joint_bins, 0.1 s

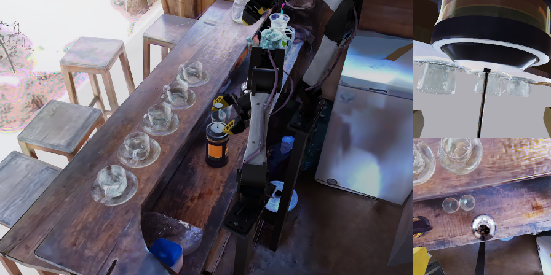R joints -12 77 97 -83 -6 -10, 274 -282 449, 45 1 -89, 0 -100 -1, 94. L joints -68 127 84 -80 -52 39, 234 10 209, 60 61 -51, -77 62 -16, 94. Camera -227 858 1080, 37 -60 -71, -85 -52 0

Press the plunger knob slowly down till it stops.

135 122 117 136 121 123 142 138 117 129 124 130 115 255
